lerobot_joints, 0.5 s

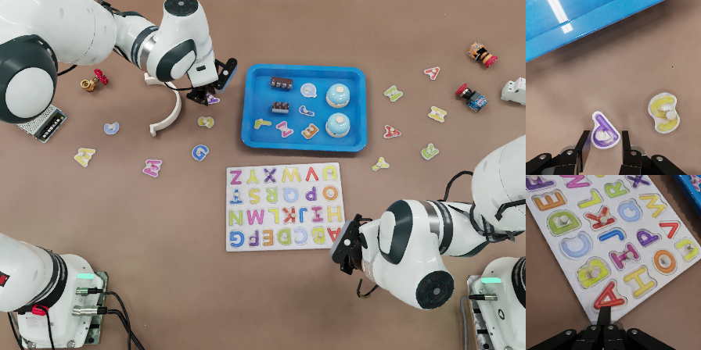R joints 61 9 16 -156 -105 156 114, 102 -142 37, 42 27 -87, 84 -47 27, 0. L joints -24 33 -8 -115 9 148 78, 514 215 23, -1 0 -100, -90 43 1, 37. Camera -110 23 1043, 35 3 -93, 1 -100 -3
{"right_j1.pos": 60.5, "right_j2.pos": 8.8, "right_j3.pos": 15.9, "right_j4.pos": -155.8, "right_j5.pos": -105.3, "right_j6.pos": 156.2, "right_j7.pos": 113.8, "right_grip.pos": 0, "left_j1.pos": -23.9, "left_j2.pos": 32.8, "left_j3.pos": -8.1, "left_j4.pos": -114.9, "left_j5.pos": 8.6, "left_j6.pos": 148.3, "left_j7.pos": 78.3, "left_grip.pos": 41}

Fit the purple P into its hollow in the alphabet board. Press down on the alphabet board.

{"right_j1.pos": 60.7, "right_j2.pos": 12.2, "right_j3.pos": 16.1, "right_j4.pos": -154.0, "right_j5.pos": -107.7, "right_j6.pos": 154.2, "right_j7.pos": 117.9, "right_grip.pos": 0, "left_j1.pos": -24.3, "left_j2.pos": 34.0, "left_j3.pos": -7.8, "left_j4.pos": -113.7, "left_j5.pos": 9.1, "left_j6.pos": 148.5, "left_j7.pos": 77.8, "left_grip.pos": 41}
